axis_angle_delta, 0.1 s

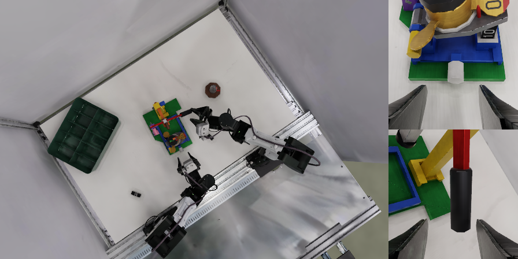R 343 -101 161, 69 68 -24, 68 -49 55, 49. L 210 38 72, 96 -11 -26, -11 -99 2, 49. Camera 205 -15 1425, 6 -4 -100, -56 -83 0

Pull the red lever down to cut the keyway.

right position: 1.2 1.0 1.1; rotation: 0.40 -0.90 0.17 3.0; gripper: 4.9
left position: 0.0 0.0 0.0; rotation: 0.79 0.49 -0.36 0.1; gripper: 4.8
